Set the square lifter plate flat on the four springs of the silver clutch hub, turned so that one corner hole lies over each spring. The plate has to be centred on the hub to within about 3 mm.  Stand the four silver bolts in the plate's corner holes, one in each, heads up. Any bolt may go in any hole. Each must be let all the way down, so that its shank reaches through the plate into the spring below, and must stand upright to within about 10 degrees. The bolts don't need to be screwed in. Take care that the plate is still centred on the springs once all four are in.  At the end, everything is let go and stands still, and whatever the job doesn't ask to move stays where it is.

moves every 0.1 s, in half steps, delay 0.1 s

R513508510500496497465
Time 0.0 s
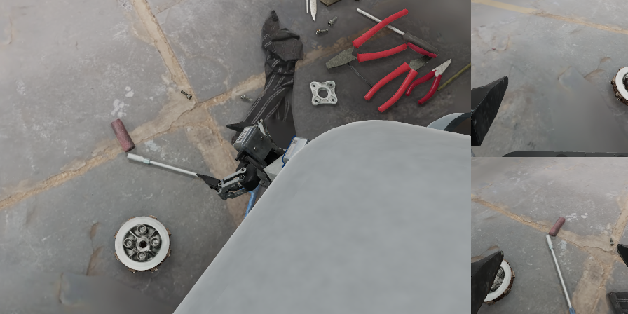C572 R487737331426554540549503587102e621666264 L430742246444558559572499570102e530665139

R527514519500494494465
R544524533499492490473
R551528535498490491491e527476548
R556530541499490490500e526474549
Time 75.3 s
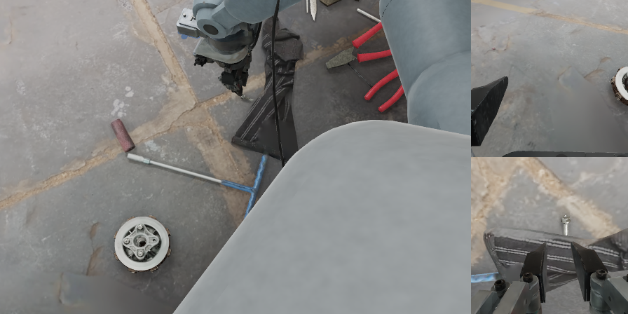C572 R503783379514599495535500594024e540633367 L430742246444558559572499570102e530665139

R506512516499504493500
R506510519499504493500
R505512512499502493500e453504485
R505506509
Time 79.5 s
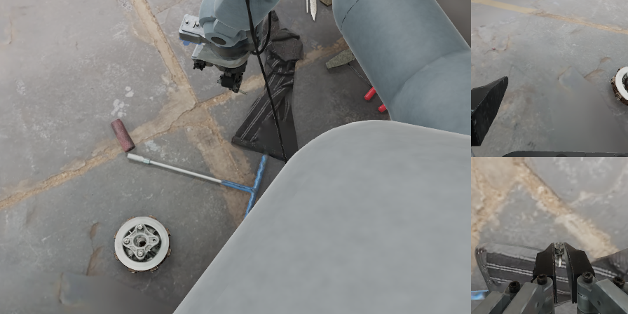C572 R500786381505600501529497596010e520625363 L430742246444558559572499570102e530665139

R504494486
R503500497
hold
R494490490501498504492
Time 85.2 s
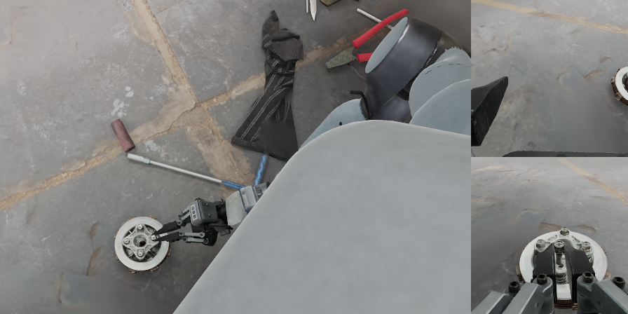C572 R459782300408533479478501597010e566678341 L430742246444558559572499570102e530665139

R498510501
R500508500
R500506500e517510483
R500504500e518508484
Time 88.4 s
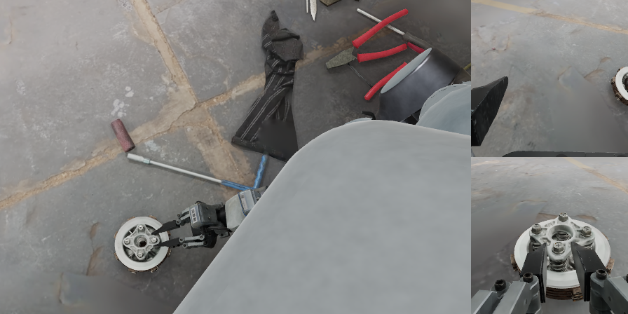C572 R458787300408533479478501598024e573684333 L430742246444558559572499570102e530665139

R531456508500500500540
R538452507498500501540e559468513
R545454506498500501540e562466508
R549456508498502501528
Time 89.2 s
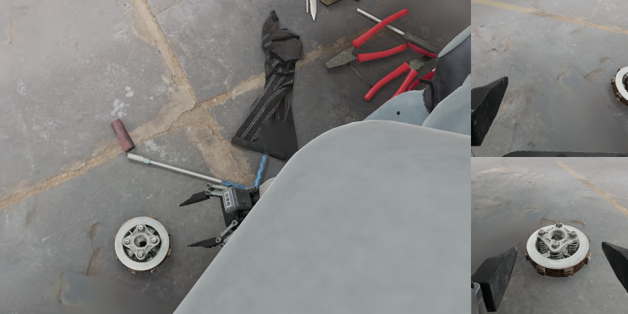C572 R475772304408534479478500598079e589671339 L430742246444558559572499570102e530665139

R511490504
R514492507
R514490504
R513490502
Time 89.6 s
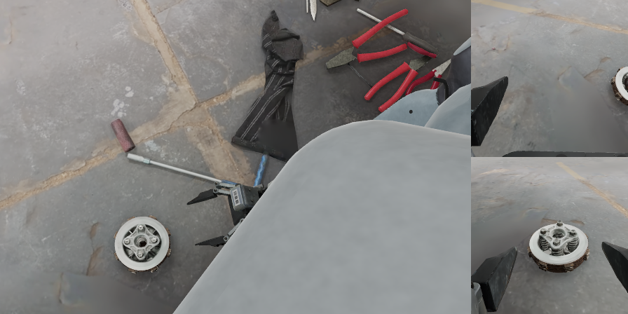C572 R478771304408534479478501598079e593669338 L430742246444558559572499570102e530665139

R507494502e513498491
R503496503e511502491
hold
hold
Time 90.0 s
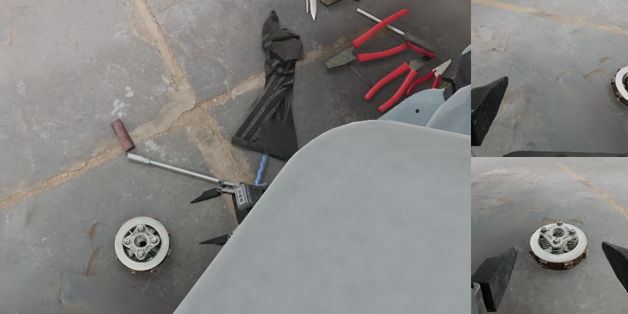C572 R479770305408534479478501598079e595668337 L430742246444558559572499570102e530665139

hold
hold
hold
hold
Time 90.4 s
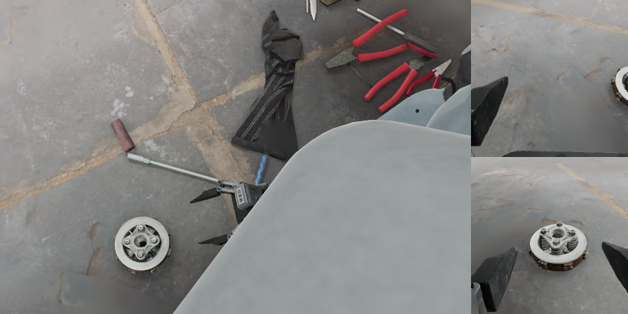C572 R479769305408533479478501598079e595668337 L430742246444558559572499570102e530665139

hold
hold
hold
hold
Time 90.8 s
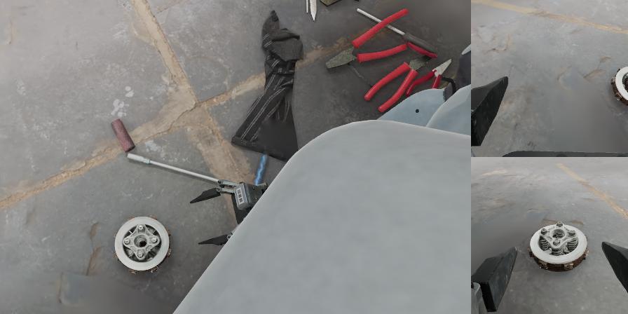C572 R479769304408533479478501598079e595668337 L430742246444558559572499570102e530665139

hold
hold
hold
hold
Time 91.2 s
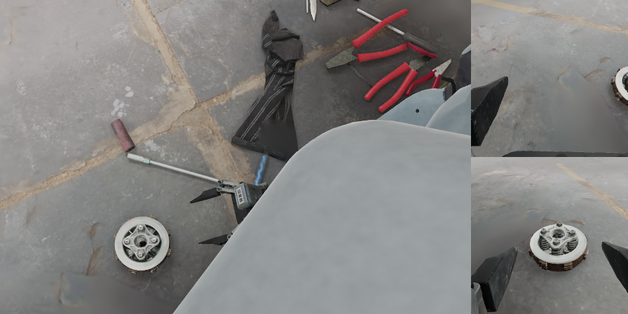C572 R479769305408533479478501598079e595668337 L430742246444558559572499570102e530665139

done
